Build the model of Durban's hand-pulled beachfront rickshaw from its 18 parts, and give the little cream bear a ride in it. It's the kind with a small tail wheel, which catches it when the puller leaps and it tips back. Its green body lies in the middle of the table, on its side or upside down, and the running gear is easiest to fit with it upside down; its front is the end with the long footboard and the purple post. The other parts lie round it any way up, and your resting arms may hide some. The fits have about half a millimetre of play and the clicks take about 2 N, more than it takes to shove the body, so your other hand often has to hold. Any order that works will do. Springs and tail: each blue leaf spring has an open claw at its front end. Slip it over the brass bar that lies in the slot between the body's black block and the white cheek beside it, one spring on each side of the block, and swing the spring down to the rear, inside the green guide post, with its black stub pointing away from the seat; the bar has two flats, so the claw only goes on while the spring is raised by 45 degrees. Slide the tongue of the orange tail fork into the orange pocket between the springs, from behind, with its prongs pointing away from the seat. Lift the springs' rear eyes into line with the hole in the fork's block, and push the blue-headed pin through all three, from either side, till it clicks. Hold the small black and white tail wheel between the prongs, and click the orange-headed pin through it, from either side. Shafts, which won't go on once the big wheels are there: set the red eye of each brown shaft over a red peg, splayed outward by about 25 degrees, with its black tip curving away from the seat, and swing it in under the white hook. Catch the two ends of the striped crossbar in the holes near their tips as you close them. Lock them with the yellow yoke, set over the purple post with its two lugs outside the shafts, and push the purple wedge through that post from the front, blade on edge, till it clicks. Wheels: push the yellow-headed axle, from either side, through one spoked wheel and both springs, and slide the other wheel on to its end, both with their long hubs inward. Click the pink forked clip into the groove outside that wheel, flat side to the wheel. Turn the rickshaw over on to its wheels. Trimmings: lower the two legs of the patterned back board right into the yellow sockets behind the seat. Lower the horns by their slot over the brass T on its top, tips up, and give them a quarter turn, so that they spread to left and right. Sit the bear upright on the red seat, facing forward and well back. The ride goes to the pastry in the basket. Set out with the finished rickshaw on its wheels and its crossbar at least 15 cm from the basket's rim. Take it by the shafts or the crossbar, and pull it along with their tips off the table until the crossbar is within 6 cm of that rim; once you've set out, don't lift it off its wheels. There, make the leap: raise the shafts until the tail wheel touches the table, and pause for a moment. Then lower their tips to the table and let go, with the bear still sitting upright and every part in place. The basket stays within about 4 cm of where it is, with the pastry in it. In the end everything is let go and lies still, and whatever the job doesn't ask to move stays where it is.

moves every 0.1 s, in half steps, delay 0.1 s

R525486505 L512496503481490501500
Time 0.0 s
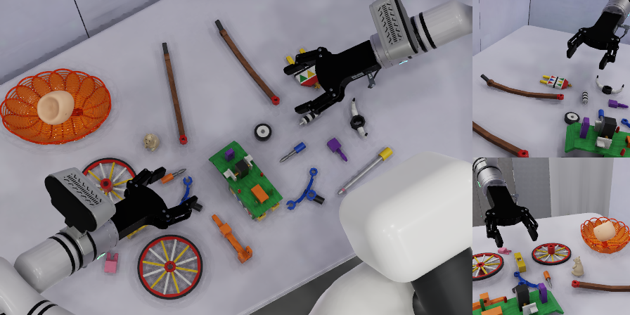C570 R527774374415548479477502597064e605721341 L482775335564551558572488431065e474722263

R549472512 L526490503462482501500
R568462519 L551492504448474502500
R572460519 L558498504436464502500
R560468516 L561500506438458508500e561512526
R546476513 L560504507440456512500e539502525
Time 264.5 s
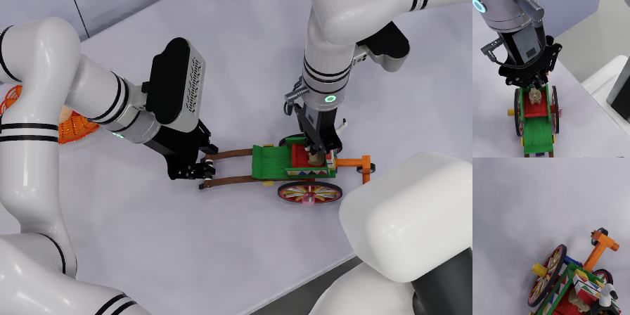C570 R532757343501599484551486415008e583677367 L496736331550586495488502401023e454678285

R505498491492466502493
R505498491493466500493
R507498492491466499493
R507498492491466499493
R507498492491468499493
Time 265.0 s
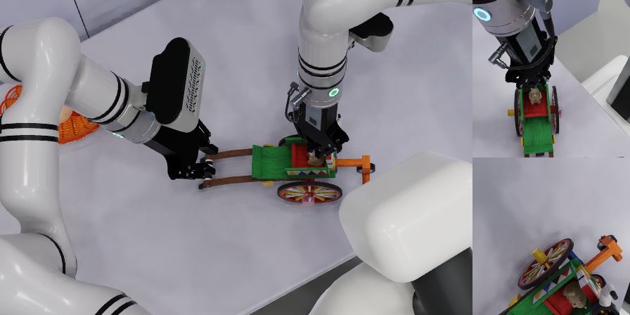C570 R534756341506597478575481437008e580677366 L496736331550586495488502401023e454678285

R507498492491468499493
R506498494491466499493
R507498495493466500493
R507498495493466500493e484510491
R509498496491466499493e483510490
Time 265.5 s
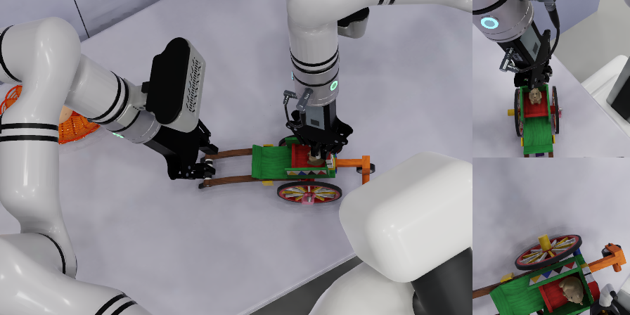C570 R536756340513596474591478464008e577677365 L496736331550586495488502401023e454678285

R507498495491466499493
R507498495493466500493
R505498496496480500493
hold
hold
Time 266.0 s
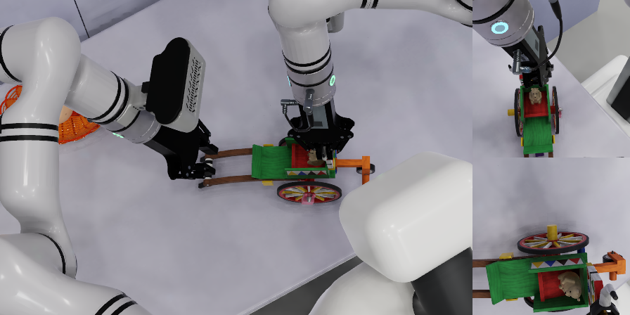C570 R537756340519594472597477489008e573678363 L496736331550586495488502401023e454678284

hold
hold
R500498500500500500514 L499522506496482507500
R500498500500500500510 L497544512492462514500
R498490503500500500507 L492570518490442517500
R496480507 L491584523489430519500
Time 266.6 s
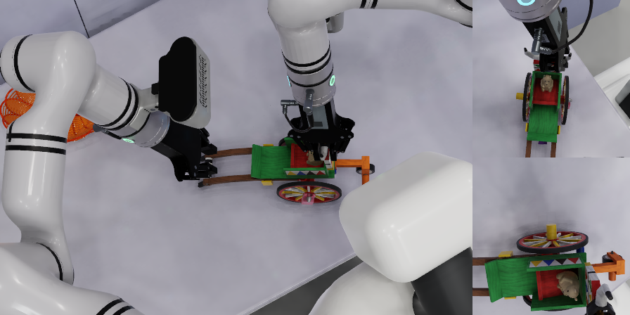C570 R537755339520594472597476489017e573678363 L496742333545589501508497400023e453681282

R491466511 L491592523493424517506
R489456515 L495592525495424516506
R490444517497502510500 L494592522497424512500
R492436521494504518500 L497590526501424510500e521572480
R492430537489508535500 L498590524506424506493e532582477
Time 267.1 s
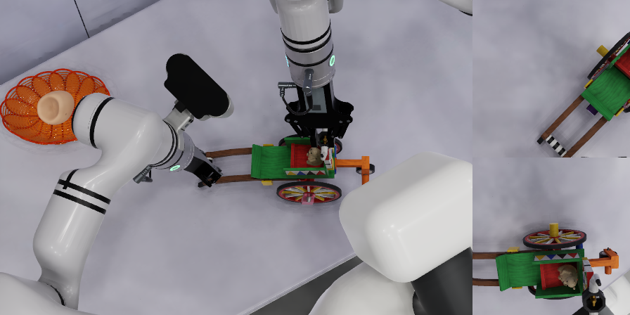C570 R535745342516594470597480489017e575673364 L493764340524595520572497431028e453692275

R488426549485510549500 L500590523508424502493
R490462561484514555500 L501580519509434501495
R491496559483514557500 L501566519509444501500
R495546557483516553500 L504550514508460498500
R493578552484516551500 L504538509508470498500e538546483
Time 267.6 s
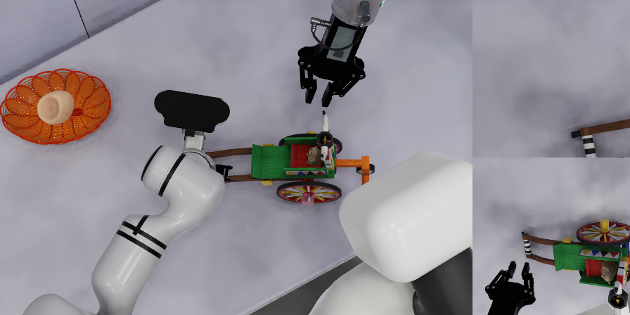C570 R531736353472586458596523484017e600677369 L492784346504593535599501485022e461709270

R497590537486514536500 L501522503503484499500e525528489
R497584526488512525500 L503510499
R494560515494508518500
R497546510496506511500
R496522507499502506500
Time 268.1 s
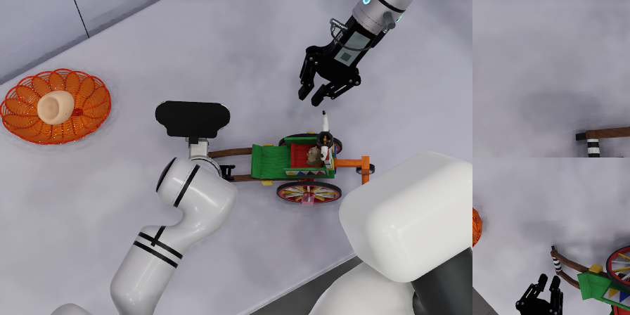C570 R530754361447571454585546474017e612694363 L492787347501593538600501494022e466714268

R498508503
hold
hold
L499520509
L499540518
L503536515
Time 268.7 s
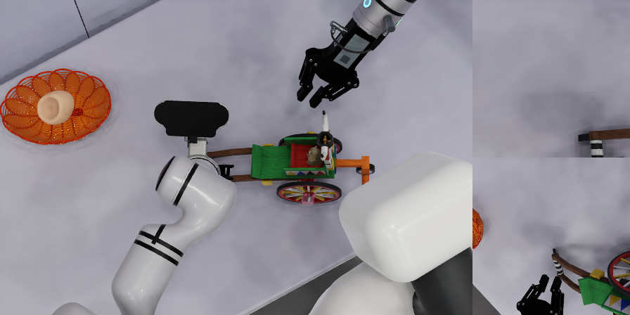C570 R530756361446570454584547473017e612696363 L491790348501593537600501495022e467715269

L507520511
L505514507
L503516506
L502510504
L502504504
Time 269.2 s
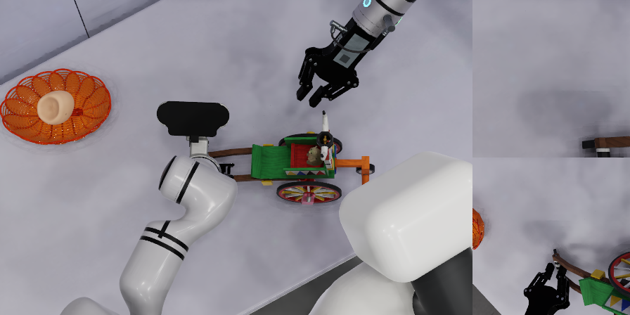C570 R530756362445570454584548473017e612696363 L492795350501593537600501495022e469716270

hold
hold
hold
hold
L502502501500500500478
L500502500500500500478
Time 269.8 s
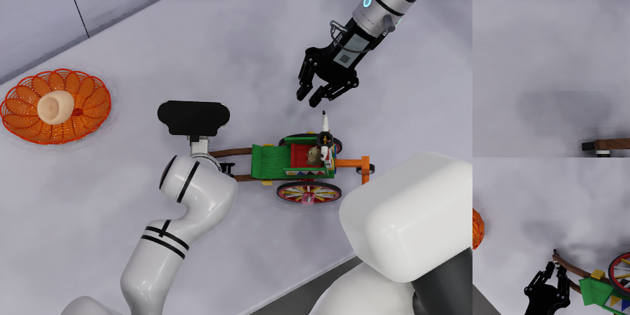C570 R530756362445570454584548473017e612696363 L492796350501593538600501495017e469716270

L500502500500500500488
L500500500500500500490
L498500499500500500490
L498500499500500500490
L497490501
L495478501
L479476509500502500490
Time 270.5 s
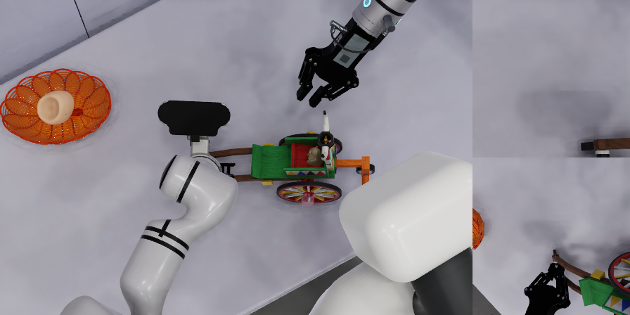C570 R530756362445570454584548473017e612696363 L492795350501593537600501494011e469716270

L462482513500506500490
L450492515502506501490
L450496515502504501490
L452498516500504500490
L451496518501504498490
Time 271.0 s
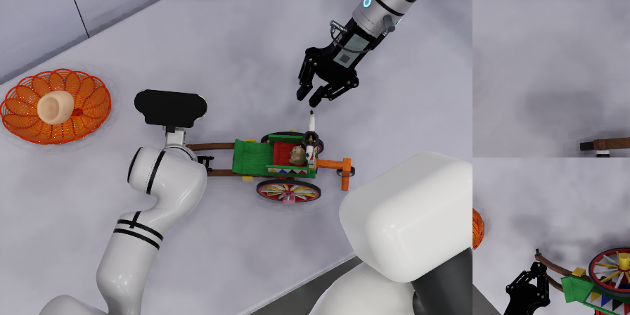C570 R530756362445570454584548473017e612696363 L483792353503593537599501488011e464712271

L451496518501504498490
L452496516
L452494519501502498490
L454494520501504498490
L452496519502502501490
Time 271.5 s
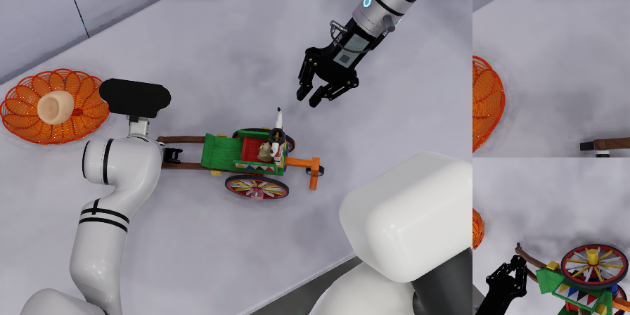C570 R530756362445570454584548473017e612696363 L471792356506593537599501484011e461708273

L455496518502502501490
L459496515
L463494516501502498490
L471494513
L485496510
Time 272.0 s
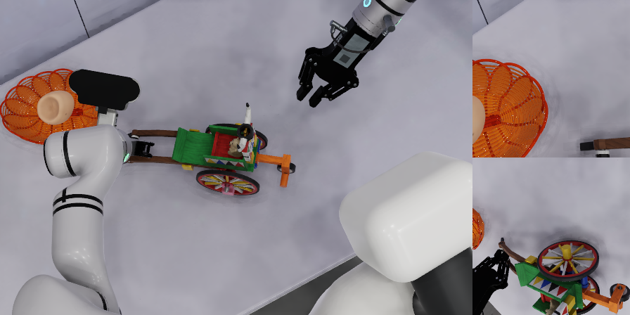C570 R530756362445570454584548473017e612696363 L460792359506593537598501480011e461704276

L490496510
L488496509
L486496508
L489498507
L492498507501502498490
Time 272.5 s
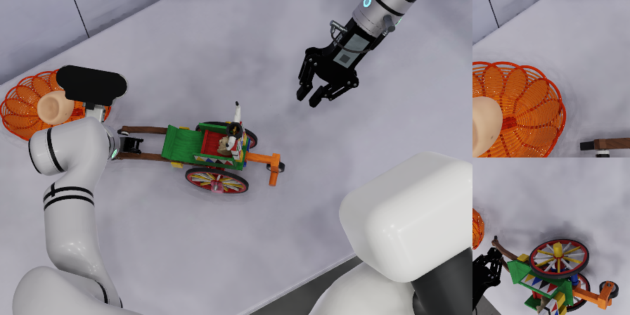C570 R530756362445570454584548473017e612696363 L456792360506593537598501481011e461703279

L493498508
L493498508
L493498508
L499496506
L502496504
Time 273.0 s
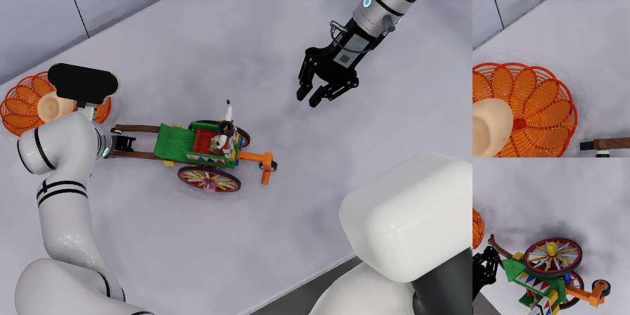C570 R530756362445570454584548473017e612696363 L454792361507593537598501479011e462702281

L502498504
hold
hold
L503498502
hold
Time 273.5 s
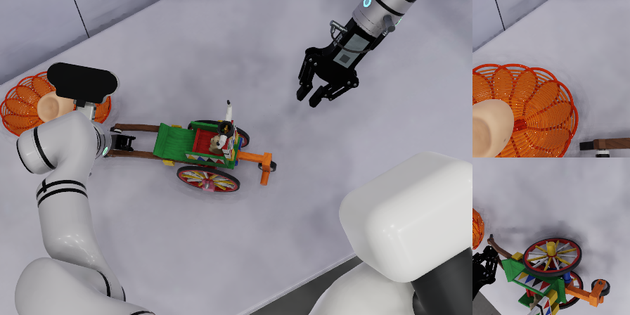C570 R530756362445570454584548473017e612696363 L454792362507593537598501480011e462702281

hold
hold
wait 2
L498490499
L500482500
L498470499
